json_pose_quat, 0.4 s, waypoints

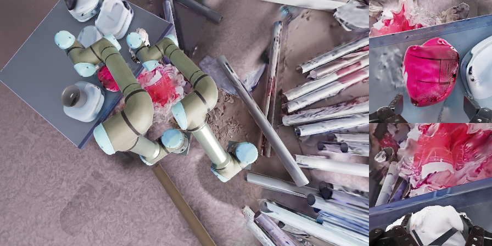R 505 533 640, 27 25 -93, -77 64 -5, 71. L 314 723 767, 10 14 -98, -82 58 0, 87. Camera -109 6 1667, 20 15 -97, 20 -97 -11
{"right": {"position": [0.505, 0.533, 0.640], "rotation": [0.179, -0.421, 0.888, 0.054], "gripper": 0.071}, "left": {"position": [0.314, 0.723, 0.767], "rotation": [0.077, -0.458, 0.885, 0.040], "gripper": 0.087}}

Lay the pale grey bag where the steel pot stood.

{"right": {"position": [0.499, 0.533, 0.640], "rotation": [0.160, -0.420, 0.892, 0.044], "gripper": 0.034}, "left": {"position": [0.314, 0.723, 0.766], "rotation": [0.077, -0.464, 0.881, 0.042], "gripper": 0.088}}
